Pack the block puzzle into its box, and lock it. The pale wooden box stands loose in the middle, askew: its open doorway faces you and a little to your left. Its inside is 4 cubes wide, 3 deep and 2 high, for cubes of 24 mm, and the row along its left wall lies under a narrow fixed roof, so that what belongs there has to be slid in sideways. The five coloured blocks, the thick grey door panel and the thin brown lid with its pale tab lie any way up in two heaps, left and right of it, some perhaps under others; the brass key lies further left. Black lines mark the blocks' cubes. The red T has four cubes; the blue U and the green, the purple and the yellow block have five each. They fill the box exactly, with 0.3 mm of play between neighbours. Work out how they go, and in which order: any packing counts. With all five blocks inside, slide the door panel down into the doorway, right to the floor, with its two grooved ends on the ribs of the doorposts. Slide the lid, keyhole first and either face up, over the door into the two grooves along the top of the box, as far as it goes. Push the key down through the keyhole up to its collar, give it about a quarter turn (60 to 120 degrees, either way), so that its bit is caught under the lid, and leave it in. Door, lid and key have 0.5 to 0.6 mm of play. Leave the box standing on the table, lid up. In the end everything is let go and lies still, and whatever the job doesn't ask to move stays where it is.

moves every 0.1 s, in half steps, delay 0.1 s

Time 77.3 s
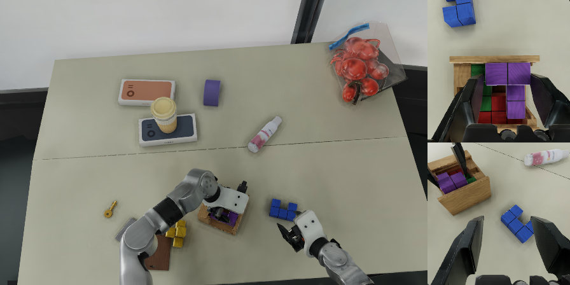C565 R543734310452554569582499557050e578681243 L510744314545587480459500409047e459699290

L499496493
L500498494
L503498494
L501498496
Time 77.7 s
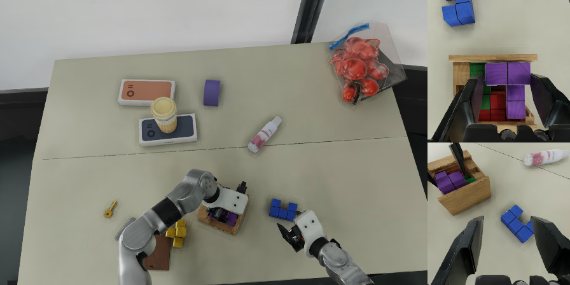C565 R543734310452554569582499557050e578681243 L509744314545587481459500409047e458699290

L501498496
L503498497
L503498497
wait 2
L501500496497502497490
L501498493
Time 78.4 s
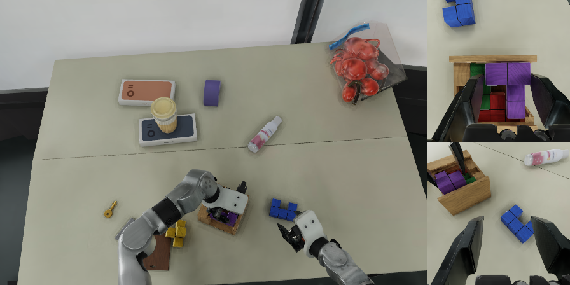C565 R543734310452554569582499557050e578681243 L510743313545587480459500409047e458699290

L501500496
hold
hold
hold
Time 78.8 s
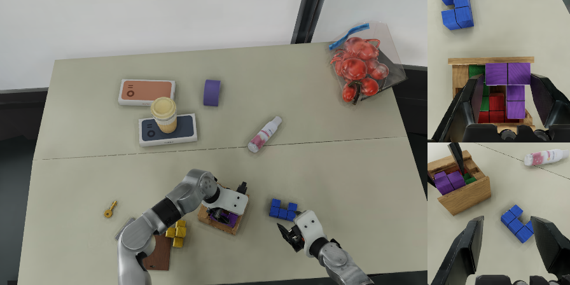C565 R543734310452554569582499557050e578681243 L509743313546586479459500409047e458699290

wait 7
L501502499
L501506499
L500510500
L497510500
L496510501
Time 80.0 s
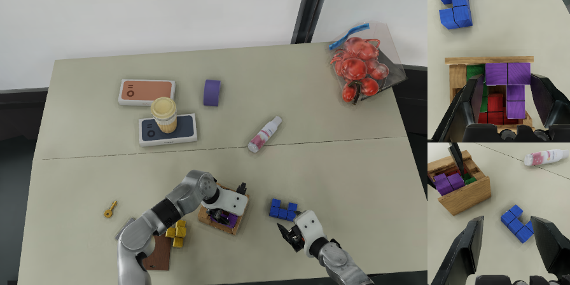C565 R543734310452554569582499557050e578681243 L509744313546586479459499409047e458699290

L499514501
L501516504
L501516507
L501512507
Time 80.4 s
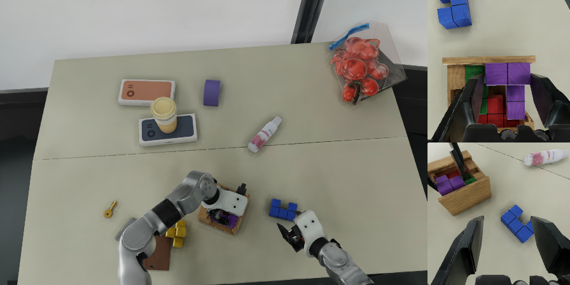C565 R543734310452554569582499557050e578681243 L510746313546586478459499409047e458700290

L501508504
L500504503
hold
hold
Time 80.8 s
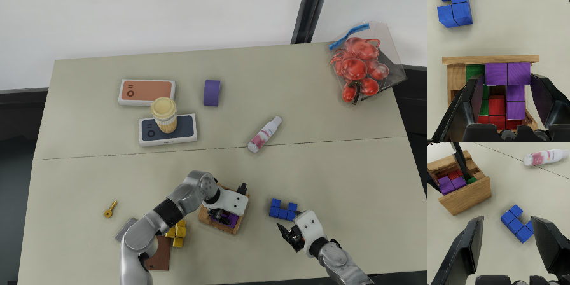C565 R543734310452554569582499557050e578681243 L510746313546586478459499409047e459701290

hold
hold
hold
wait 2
L500500503500498500514
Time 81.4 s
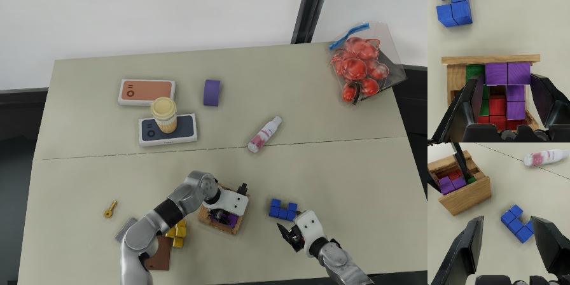C565 R543734310452554569582499557050e578681243 L510747313546586479459499409047e459701290

L500500503500498500507
hold
L497500503
hold
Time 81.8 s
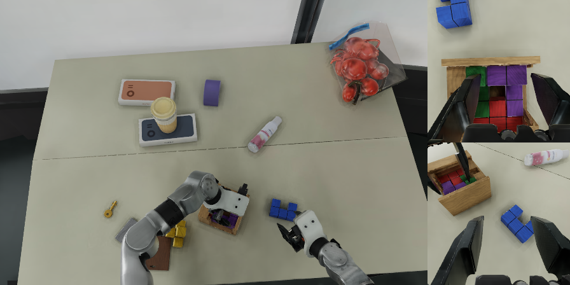C565 R543734310452554569582499557050e578681243 L510747313546586479458500409054e459701290

hold
hold
hold
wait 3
R500510508494488491512 L492476503
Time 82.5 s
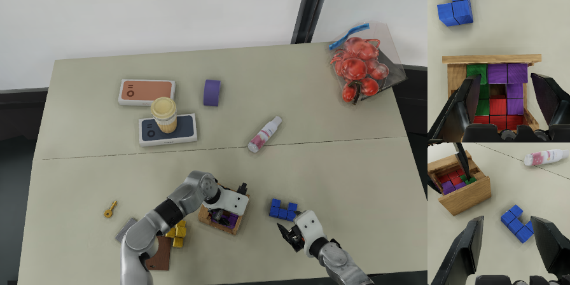C565 R543734310452554569582499557050e578682243 L510747314546586479459499409054e458700290

R500520517487478482512 L482452507
R503526520485472476507 L466436505501492496500
R507528518483474474500 L459436501500486492500
R510522513487480479500 L467452496499488493500
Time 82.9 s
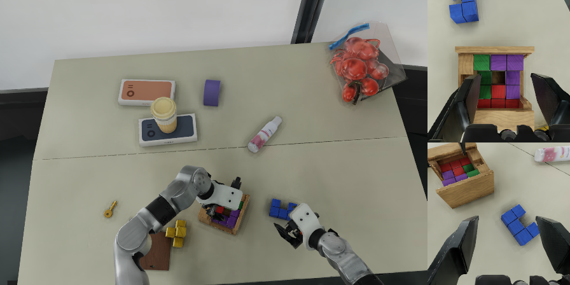C565 R542738313448564557572496570061e579687247 L503738316548586482465501406054e453697289

R510522516486480477500 L475472489501480490500
R507524518486476474500 L466488486503470486500
R506526523483470472500 L456496481503462483500
R514532520480472469500 L462496479504462482500
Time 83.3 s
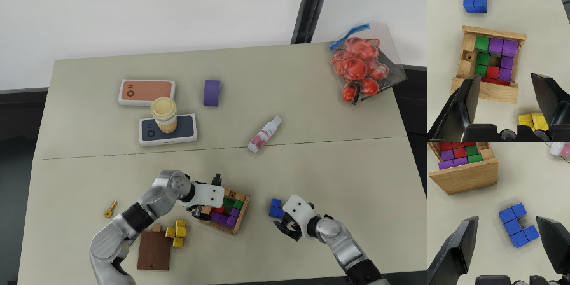C565 R541742316449574543558493581061e578693254 L496735314556583493483504402054e440695283

R515534518480472469500 L463494480504462482500
R515534518480472469500 L462494481504462482500
R514532520482472470500 L462494484506462480495
R513530521482470470500 L460492486506462480495
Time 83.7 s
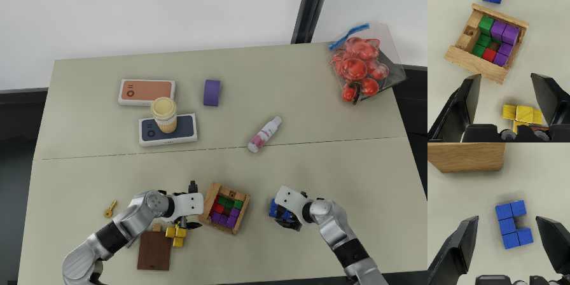C565 R542748319457587523539496592061e572697266 L486736311564576513513506401051e427695271

R513530521483470469500 L460490486506462480500
R513528521483470469500 L462490487506462480500
R513516516490480479500 L460490486506462480500
R513504510497492489500 L460490486507460479500
